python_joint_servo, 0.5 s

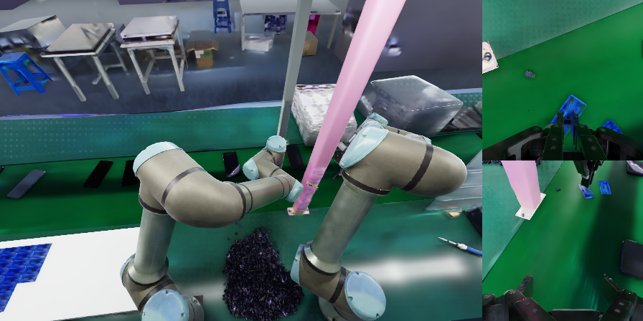R joints 54 -63 92 -91 -73 30, 530 -401 85, -18 52 -84, 94 34 0, 87. L joints 40 -61 99 -129 -91 -29, 492 -111 34, 0 0 -100, 36 93 -1, 12. Camera -71 65 939, 64 -4 -77, -8 -100 -2
right.servo_j([0.939, -1.099, 1.611, -1.590, -1.266, 0.525])
right.gripper.move(0.087)
left.servo_j([0.692, -1.064, 1.725, -2.244, -1.584, -0.500])
left.gripper.move(0.012)

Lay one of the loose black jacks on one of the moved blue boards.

left.servo_j([0.692, -1.044, 1.737, -2.276, -1.584, -0.500])
left.gripper.move(0.003)
